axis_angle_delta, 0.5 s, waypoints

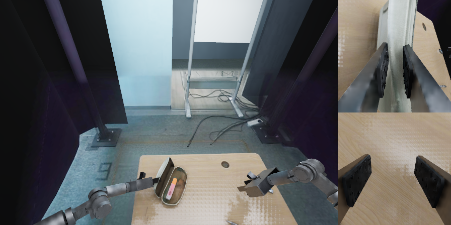R 459 -391 84, 30 29 -91, 57 -82 -7, 50. L 493 56 83, 46 -75 -49, -26 -63 73, 13. Base. Camera 58 1 906, 77 -1 -63, -1 -100 0

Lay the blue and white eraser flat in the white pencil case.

right position: -0.1 -3.0 -0.4; rotation: -0.11 -0.09 0.99 4.7; gripper: 5.0
left position: 0.0 0.0 0.0; rotation: -0.15 0.90 0.41 0.1; gripper: 0.9
base: 0.0 0.0 0.0
